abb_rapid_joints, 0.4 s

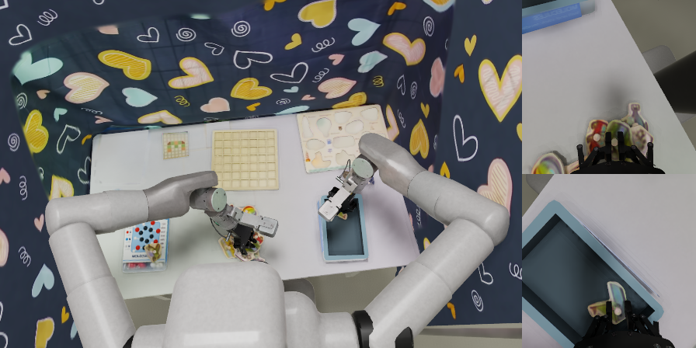R joints 91 52 -126 -84 13 -21 56, 351 -282 25, -21 23 -95, 75 67 0, 18. L joints -87 26 120 -97 -49 23 -41, 269 -14 30, -30 -39 -87, -90 41 12, 8. Camera 27 -40 1206, 36 -2 -93, -9 -100 -2
T_ROB_R: MoveAbsJ [90.9,52.3,-126.4,-84.3,12.8,-21.1,56.4], vmax, fine, tool0;
T_ROB_R: g_MoveTo 17.8;
T_ROB_L: MoveAbsJ [-86.9,26.0,119.8,-97.1,-49.0,22.7,-41.4], vmax, fine, tool0;
T_ROB_L: g_MoveTo 8.4;

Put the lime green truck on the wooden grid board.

T_ROB_R: MoveAbsJ [93.6,53.9,-125.9,-86.7,13.9,-20.4,59.3], vmax, fine, tool0;
T_ROB_R: g_MoveTo 18.3;
T_ROB_L: MoveAbsJ [-88.9,27.1,119.0,-99.3,-49.9,24.0,-42.2], vmax, fine, tool0;
T_ROB_L: g_MoveTo 0.0;
